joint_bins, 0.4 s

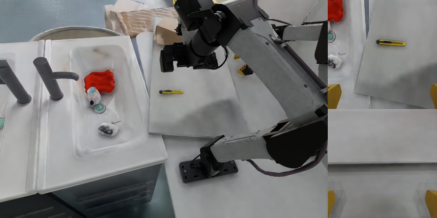R joints -6 130 96 -46 -39 -79, 469 -134 36, 19 63 -76, 97 -25 4, 94. L joints 25 68 82 -78 11 22, 238 269 274, 48 2 -88, 0 -100 -2, 94. Camera -171 467 663, 55 -22 -81, -22 -97 11

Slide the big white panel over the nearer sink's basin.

128 129 130 126 128 128 255 128 128 128 128 128 128 255
